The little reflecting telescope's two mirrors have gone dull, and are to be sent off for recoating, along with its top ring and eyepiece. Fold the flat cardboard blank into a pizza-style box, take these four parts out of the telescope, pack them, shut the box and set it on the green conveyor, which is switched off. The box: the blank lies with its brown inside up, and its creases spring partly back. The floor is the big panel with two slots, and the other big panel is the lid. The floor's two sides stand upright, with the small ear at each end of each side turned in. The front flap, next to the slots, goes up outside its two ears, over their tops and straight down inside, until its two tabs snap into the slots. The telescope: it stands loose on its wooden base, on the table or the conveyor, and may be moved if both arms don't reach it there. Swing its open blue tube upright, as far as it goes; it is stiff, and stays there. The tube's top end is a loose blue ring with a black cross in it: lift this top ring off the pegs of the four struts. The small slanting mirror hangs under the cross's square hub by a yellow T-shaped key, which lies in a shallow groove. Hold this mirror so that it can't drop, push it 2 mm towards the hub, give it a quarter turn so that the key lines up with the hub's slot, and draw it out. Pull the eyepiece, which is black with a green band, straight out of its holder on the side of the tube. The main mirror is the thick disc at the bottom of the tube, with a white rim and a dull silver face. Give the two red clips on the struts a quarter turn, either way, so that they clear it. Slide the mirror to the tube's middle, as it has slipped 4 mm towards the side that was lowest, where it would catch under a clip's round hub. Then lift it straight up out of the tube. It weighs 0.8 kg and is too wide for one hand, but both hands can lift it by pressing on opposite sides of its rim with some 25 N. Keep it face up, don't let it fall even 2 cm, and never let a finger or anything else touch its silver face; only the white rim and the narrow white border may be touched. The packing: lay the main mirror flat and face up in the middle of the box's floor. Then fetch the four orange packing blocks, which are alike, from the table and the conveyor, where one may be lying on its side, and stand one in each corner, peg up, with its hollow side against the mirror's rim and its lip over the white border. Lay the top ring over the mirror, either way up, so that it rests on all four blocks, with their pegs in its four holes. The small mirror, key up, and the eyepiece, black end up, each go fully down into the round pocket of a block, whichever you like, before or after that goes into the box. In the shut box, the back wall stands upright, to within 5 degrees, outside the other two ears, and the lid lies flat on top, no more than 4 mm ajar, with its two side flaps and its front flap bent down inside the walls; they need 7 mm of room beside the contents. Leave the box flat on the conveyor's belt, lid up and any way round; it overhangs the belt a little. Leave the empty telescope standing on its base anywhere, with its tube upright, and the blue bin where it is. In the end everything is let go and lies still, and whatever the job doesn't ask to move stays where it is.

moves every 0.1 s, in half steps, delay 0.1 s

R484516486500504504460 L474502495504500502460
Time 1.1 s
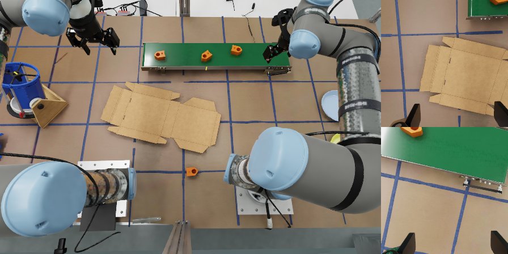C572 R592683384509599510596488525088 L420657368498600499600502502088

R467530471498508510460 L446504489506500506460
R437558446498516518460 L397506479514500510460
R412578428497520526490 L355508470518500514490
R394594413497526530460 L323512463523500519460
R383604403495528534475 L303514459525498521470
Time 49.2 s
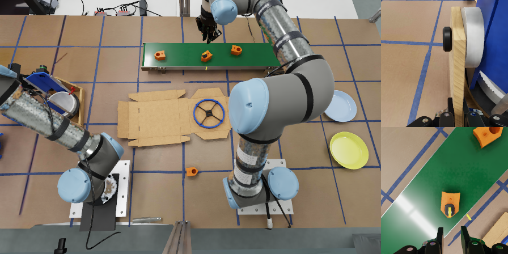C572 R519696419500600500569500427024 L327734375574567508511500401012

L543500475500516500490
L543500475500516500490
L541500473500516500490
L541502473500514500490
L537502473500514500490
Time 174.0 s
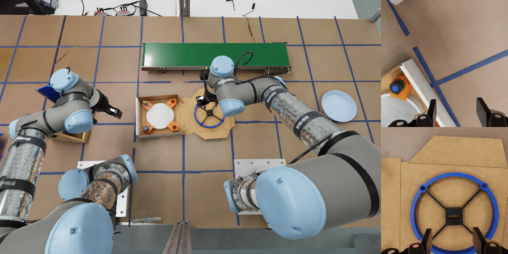C572 R525727349500600500598500518052 L414718334514599501410513541053

R504498500
hold
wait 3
R500520500
R502540500
R504568498
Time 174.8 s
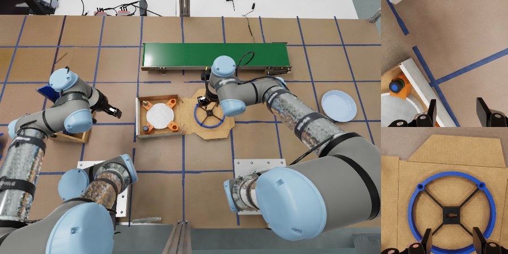C572 R525728349500600500598500519052 L414718334514599501410513542053

R506592496
R506596496
R504594496
R504584496
R502576498
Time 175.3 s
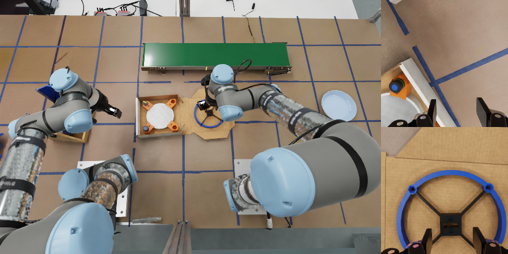C572 R526741349500600500598500518052 L414718334514599501410513542053

R502556498
R500538498
R500522498
R500512498
R500506498
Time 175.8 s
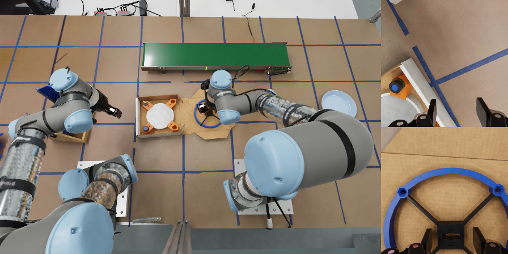C572 R526747349500600500598500518052 L414718334514599501410513541053

R500504498
hold
R500502498500498500460
R500500500500498500460
R500500500500498500460
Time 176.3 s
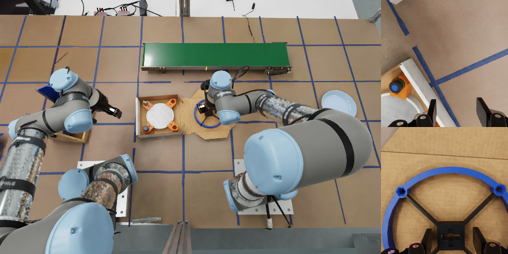C572 R526747349500600500598500519052 L414718334514599501410513541053

hold
R500500500500500500464
R500500500500500500468
R500500500500500500468
R500500500500500500468
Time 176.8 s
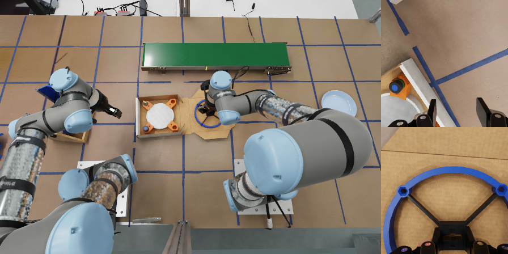C572 R526747349500600500598500519032 L414718334514599501410513541053

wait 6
R500474500
R500450500
R498426500
R496410502
R484414502
R472420499502502500490
R448442497
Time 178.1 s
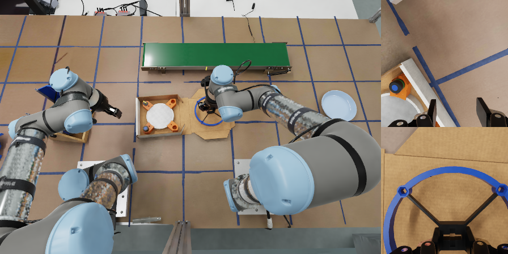C572 R525735349500600500598500519032 L414718334514599501410513541053

R430460494502504500490
R392476491
R360488488500506500490
R334496485500508500490
R316500483500508500490
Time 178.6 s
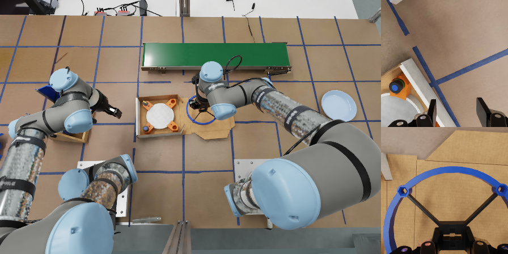C572 R511732348500600500599500517032 L414718334514599501410513541053

R306500483500508500490
R302502483500508500490
R300502481500508500490
R298502480500508500490
R320502481500506500490
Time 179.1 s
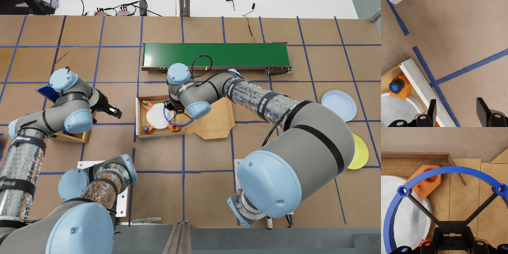C572 R482732345500600500599500513032 L414718334514599501410513541053

R342502484500506500490
R388502489
R430502492
R460500495
R480500497
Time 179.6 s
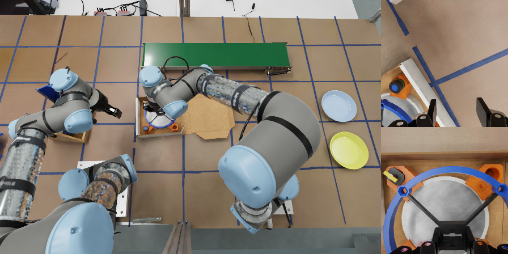C572 R463732343500600500599500510032 L414718334514599501410513541053

R490500500
R496500500
hold
hold
hold
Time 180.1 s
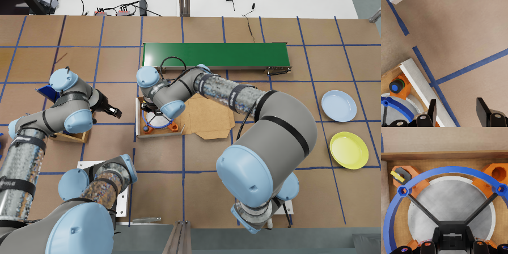C572 R462732343500600500599500510032 L414718334514599501410513541053

hold
R502510500
R502520502
R502528502
R504536502500498500490
R504530502
R504522500
R502518500
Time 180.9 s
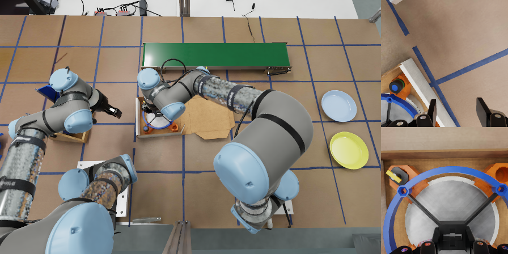C572 R462736343500600500599500511032 L414718334514599501410513541053

R502518500
R502520500
R502520500
R502522500
R502522500
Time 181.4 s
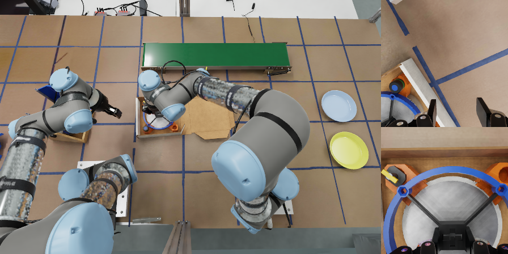C572 R462739343500600500599500511032 L414718334514599501410513541053

R502518500
R502512500
R502508500
R502504500
R502504500
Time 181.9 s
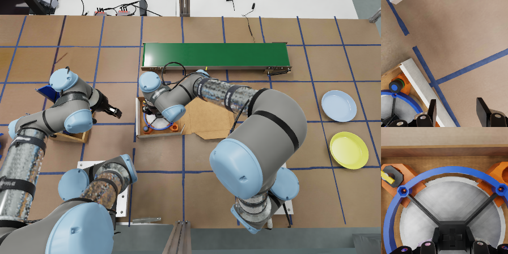C572 R462740343500600501599500511032 L414718334514599501410513541053

R502504500
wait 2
R502502500
R502502500
R502502500
R502502500
R502504500
R502504500500500500516 L500500500500500500478
R502504500500500500516 L500500500500500500478
R502502500500500500516 L500500500500500500478
R504502500498500500516
R502502500498500500510 L500500500500500500490
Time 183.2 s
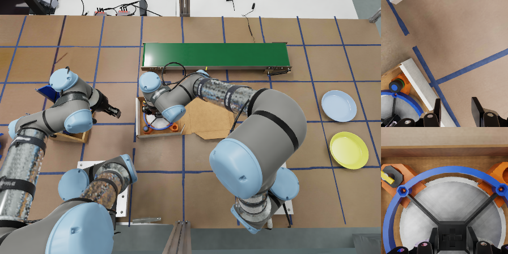C572 R462741343500600501599500511048 L414718334514599501410513541031

hold
hold
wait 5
R500474500
R500450500
R506426500
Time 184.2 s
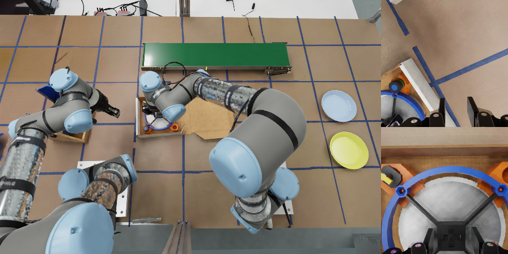C572 R462740343500600499599500511048 L414718334514599501410513541031

R510408500
R528410501502500502500 L526498507502498504500
R546418503502500504500 L552496515502494506500
R578434506500500508500 L595494527502490512500
R606450507500500510500 L631494538502486516500
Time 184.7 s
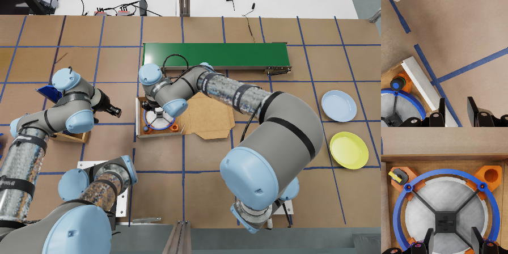C572 R466728344499600500599501511048 L418717335513599502409511540031

R640458510500500514500 L659492544502482518500
R666462511500500516500 L679492549501480520500
R682464513500500518500 L689492551501478522500
R694466511500500518500 L695492553501478522500
R698466511500500518500 L699494553501478522500
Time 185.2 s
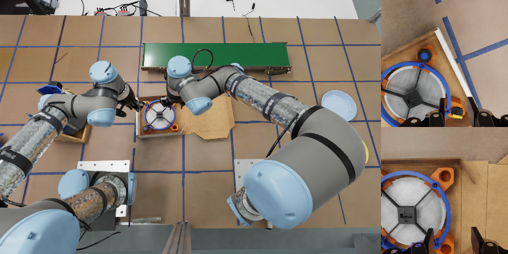C572 R489721346491600499599509511048 L442716342502600502405501531031

R700466511500500518500 L701494554501478522500
R702466512498500518500 L701494552501478522500
R702466512497500520500 L701494552501478524500
R702466512497500520500 L699494549501478524500
R702468512499500520500 L699494549501478524500
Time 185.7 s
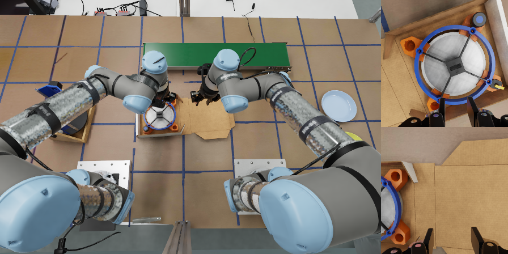C572 R523716349481598498597519511048 L475714352489599502402489519031

R700468509499502520500 L699506541501480524500
R700468509499502520500 L699516533501480522500
R700466509500502518500 L700532519501480522500
R700466511500500518500 L698544509501480522500
R702466512500500518500 L696554501501480522500
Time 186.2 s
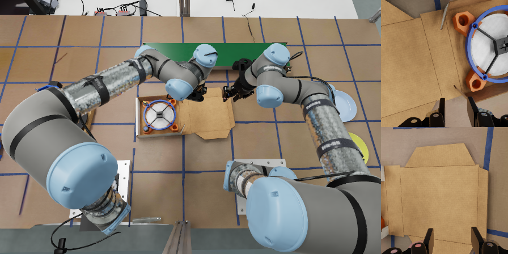C572 R550711351472596497595528510048 L502716357478598501403478509031

R702464514499500520500 L696560497501480522500
R702464514499500520500 L694562495501480520500
R702464514497500520500 L694564495501480520500
R702464514497500520500 L690564493501480520500
R704464514497500520500 L686564493501482520500
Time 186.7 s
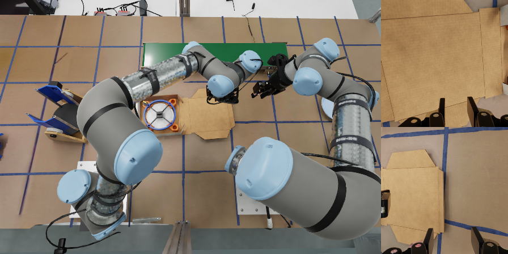C572 R580706353462593496592538510048 L531725357468595499405468499031

R704464512500500518500 L666558493500484518500
R706466512500500518500 L644550494500486516500
R704466512500500518500 L600536495500490512500
R704466512500500518500 L562524496500494508500
R682470511498500516500 L534516495500496504500
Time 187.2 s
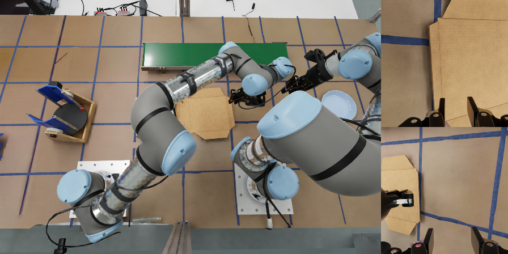C572 R611701356454588496588547510048 L553732357460592496409460492031

R662474508498500516500 L516510496
R614482505498500510500 L506506496
R572488502500500508500 L502504498
R540494501 L500504498
R518498500
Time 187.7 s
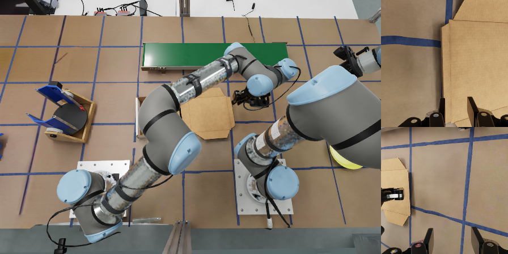C572 R630697357448585495585552509048 L555733356460591496409460491031

R508498500
hold
hold
hold
hold
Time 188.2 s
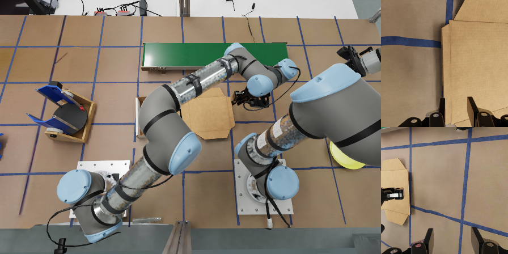C572 R631697357447585495584553509048 L555733356460591496409459491031

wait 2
L502496502
L502496502
L500512500
L498528500
L494550498
L492566498
L490574498
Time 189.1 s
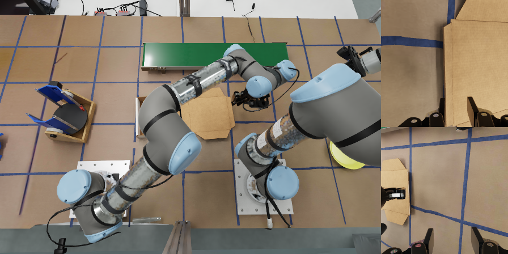C572 R631697357448585495584553509048 L555736356460592496409460491031

L490578498
L492560498
L494544498
L488528498
L480518497
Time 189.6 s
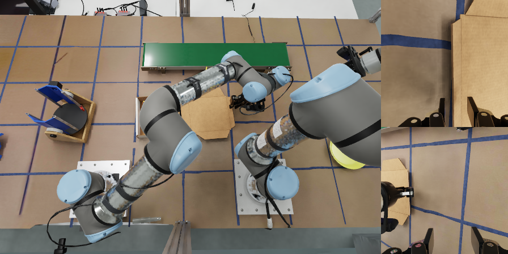C572 R631697357448585495585553509048 L554744356460592496409460491031

L474512497
L470504497
L470500497500500496500
L470500497500500494500
L478500497500500494500
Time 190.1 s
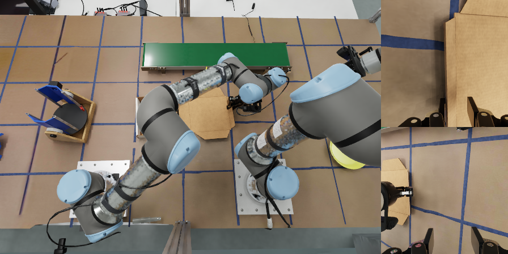C572 R631697357448585495585553509048 L550745356461592496409460491031

L484500498
L490502498
L494502500
L496502500
hold
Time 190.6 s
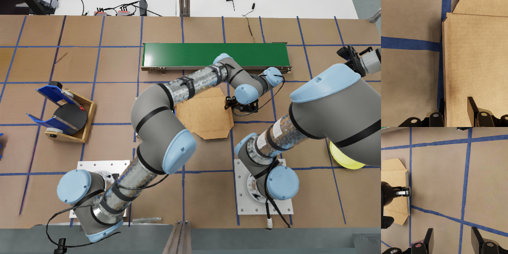C572 R631697357448585495584553509048 L548745355463593496408462491031

hold
L510502500500500500470
L520502503500500500470
L520502503500500500470
L516506500
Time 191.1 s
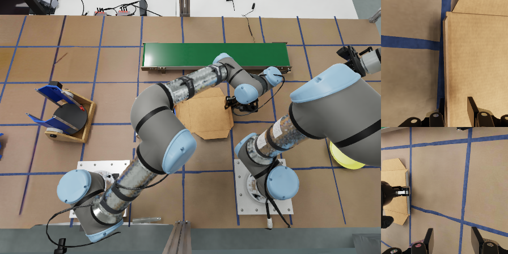C572 R631697357448585495584553509048 L550745356463593496408463491011

L510504498500500500482
L506504498
L504504498
L504504498
L504504498
L504502498
hold
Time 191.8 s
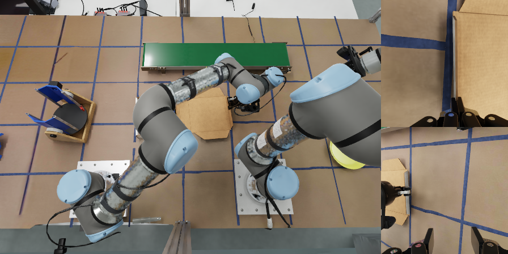C572 R631697357448585495585553509048 L550746356463593496408463491003

hold
hold
hold
hold
R472502497500500502460 L494482500502500482498
R444504492500500502460 L490466500505500462497
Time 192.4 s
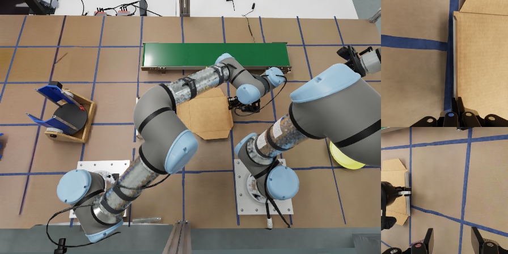C572 R631697357448585495584553509048 L551746356463593496407463491003

R392506487498500506460 L484442500506500438498
R352506482498500508490 L478420499508500420498
R323506479498500510469 L468402499509500408497
R305506475500500512485 L460390497511500402497
R297506474500500514492 L448378495511502400498
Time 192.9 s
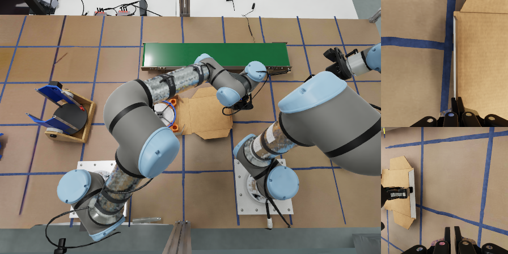C572 R612698355444583494582556509008 L549736355500600499401499490003

R291508472500500514492 L436370492511502402498
R291508472500500514500 L426364492511502408498
R289508472498500514500 L420362492510500412497
R289508472498500514500 L410368490510500418498
R289508472498500514500 L404372489510500422498
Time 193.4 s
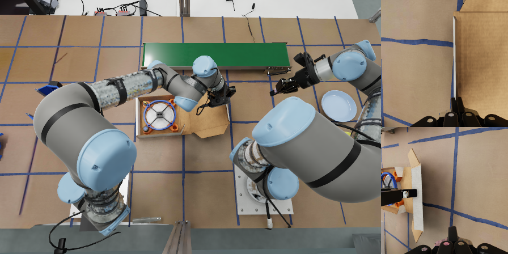C572 R581699351438579494578562508000 L539717355547588503412547491003

R289508470500500512500 L396378489510500426497
R289508470500500512500 L390384487510500430498
R289508470500500512500 L382392487508500432498
R289508470500500514500 L378398487508500436498
R289508470498500514500 L370412486508500438498
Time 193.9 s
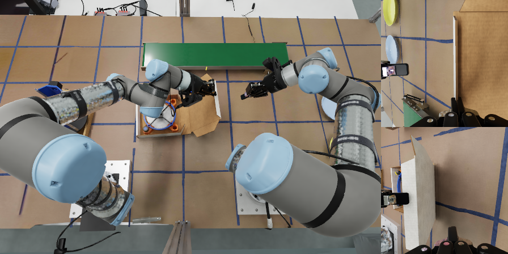C572 R549700347434574494574567508000 L523699353576564507436577493003

R289506470498500514500 L364422484508500440498
R297506470498500514500 L358432484508500442498
R305504471498500512500 L354440484508498444498
R335502473500500510500 L364448484507498450498
R363500478500500508500 L372454486505498454498
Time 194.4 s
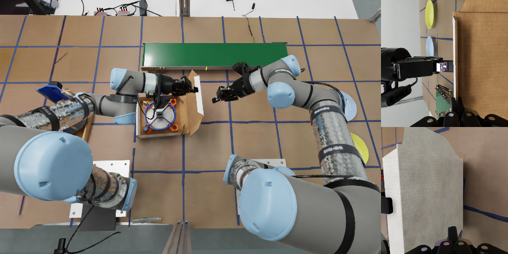C572 R519701344429570493570571507000 L503689351592538508462592496003

R386498481 L408466491505498466498
R402496485 L440476494503498476498
R414494486 L466484497502498486498
R420492488 L482492500502498494498
R440494490 L492496500
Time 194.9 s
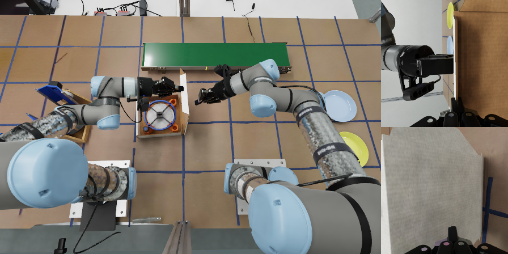C572 R503701342427568493568573507000 L492685350596525509475597497003

R460496493 L496498500
R476498495
R488500496
R494500498
R496500498
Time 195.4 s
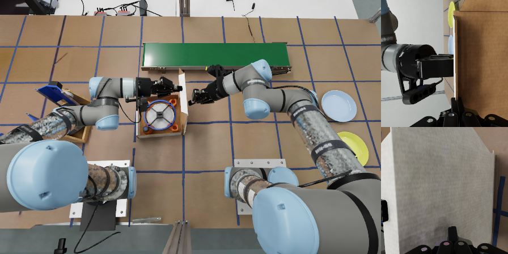C572 R498700341427568493568573507000 L491685350597524510476597498003

hold
hold
L500500500498500500528
L500500500498500500528
L500500500498500500528
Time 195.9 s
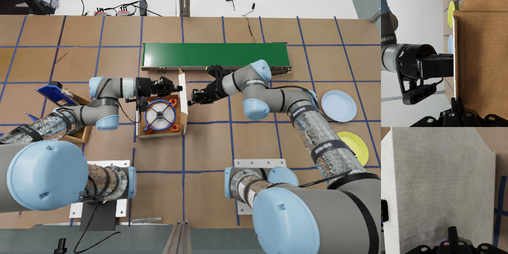C572 R498700341427568493568573507000 L491685350596524510476597498003

L500500500500500500528
L500500500500500500517
hold
hold
hold
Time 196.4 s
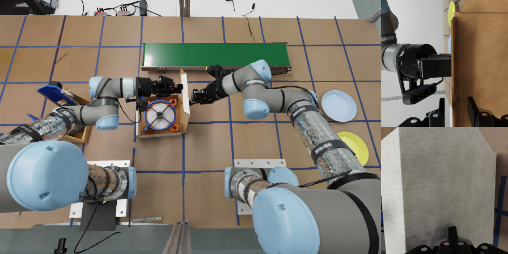C572 R498700341427568493568573507000 L491684350596524510476597498031

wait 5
L482496498
L464492497
L442486496
L426482496
L410484506498502508500
L398490515496502516500
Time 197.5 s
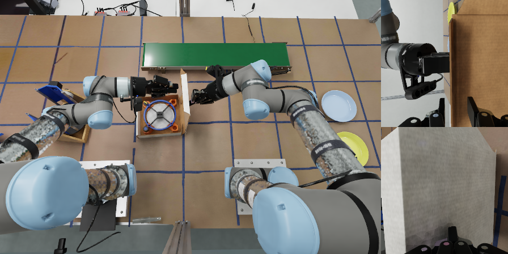C572 R498700341427568493568573507000 L484683350596525509475597498031

L389504541491504534500
L382516565489506548500
R480502497500500492500 L371530591484508564500
R460506497500500486500 L363540610482508576500
R436514492503500476500 L357548624480508583500
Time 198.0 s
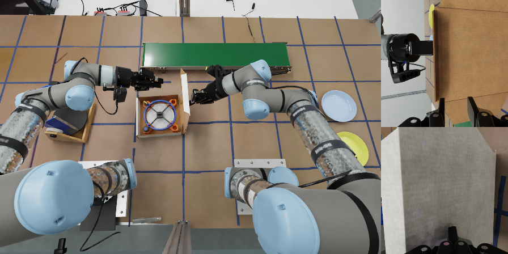C572 R497700341428569493569572507000 L467685359589546505454589494031

R418520492503500468500 L352550632480508587500
R410528490503500468500 L367546622482506580500
R404536489503500468500 L381542611484506572500
R406544489503500478500 L409542592486506564500
R408550489502500486500 L434546574486506558500
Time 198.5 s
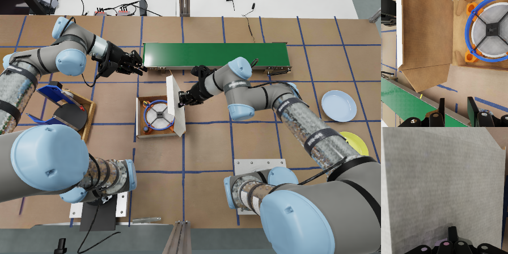C572 R485704339440580494579560508000 L447693376562578495422562489031

R418550492502500492500 L468552555489504554500
R426550492 L495560540489504550500
R434548492 L531580525489504554500
R440546492 L562598516488506560500
R456534495 L588620510486506568500
